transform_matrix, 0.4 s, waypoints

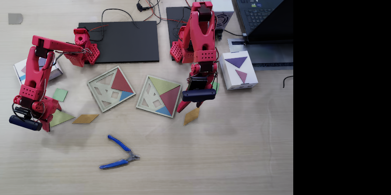R 211 -269 9, -12 3 -99, -91 39 13, 70. L 214 191 46, 40 3 -92, -34 93 -12, 69. Camera 388 24 622, -34 2 -94, 4 100 1
right matrix: -0.387 -0.914 -0.125 0.211 -0.922 0.387 0.030 -0.269 0.021 0.126 -0.992 0.009; gripper: 0.070
left matrix: -0.851 -0.343 0.397 0.214 -0.363 0.931 0.026 0.191 -0.379 -0.122 -0.917 0.046; gripper: 0.069

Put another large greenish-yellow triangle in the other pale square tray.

right matrix: -0.395 -0.914 -0.090 0.217 -0.919 0.395 0.019 -0.271 0.019 0.090 -0.996 0.014; gripper: 0.051
left matrix: -0.850 -0.343 0.400 0.214 -0.363 0.931 0.026 0.191 -0.381 -0.123 -0.916 0.046; gripper: 0.070
